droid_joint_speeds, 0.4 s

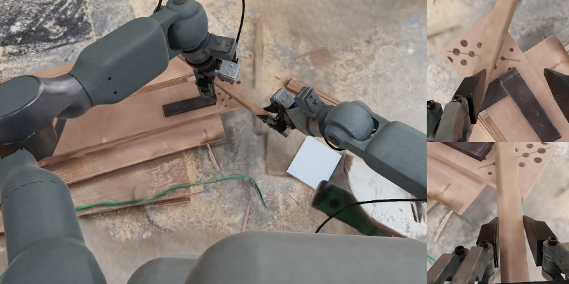R joints -24 45 -47 90 51 -27 -7, 461 -55 155, 33 53 -78, 81 -59 -6, 26. L joints 1 -61 52 -70 0 22 68, 505 67 201, -6 -25 -97, -97 26 0, 58. Camera 101 59 1191, 25 1 -97, 5 -100 0

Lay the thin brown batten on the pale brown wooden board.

[0.35, 0.08, -0.27, -0.36, -0.44, 0.30, -0.85, 1.00, -0.01, 0.00, 0.02, 0.00, -0.02, 0.00, -0.01, 0.43]
